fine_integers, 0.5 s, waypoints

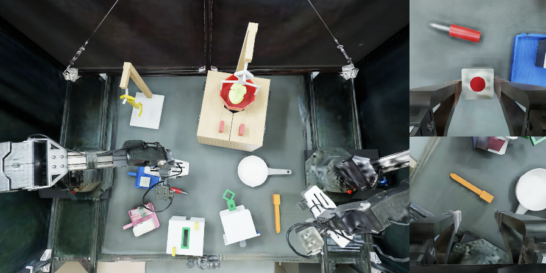R -114 -280 212, -14 22 -97, 85 53 -1, 42. L 4 142 35, -26 1 -97, 4 100 0, 37. Camera -1 1 881, 17 2 -98, 0 -100 -2
-11415,-28043,21153,-14092,-25386,-1787,4187,358,14224,3517,-520,-28813,-70,3720

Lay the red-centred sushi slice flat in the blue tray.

-11401,-28049,21129,-14087,-25389,-1792,4152,1145,19443,5847,-1441,-28781,-104,3372
